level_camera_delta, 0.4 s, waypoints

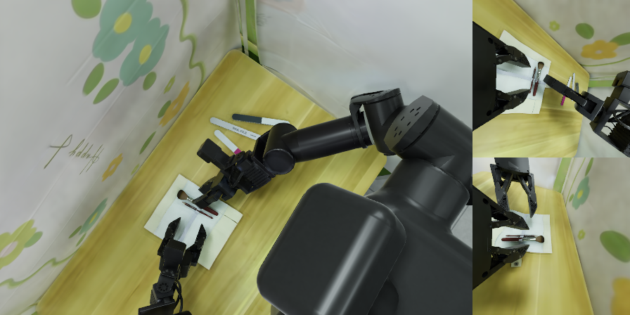R -95 1256 3, -58 76 -29, 37 57 74, 41. L -123 1254 -78, 20 72 66, 96 0 -29, 60. Camera 1316, 1 100 9, 100 -1 0

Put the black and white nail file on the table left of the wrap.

R495494500505489504501 L500500500500500500499
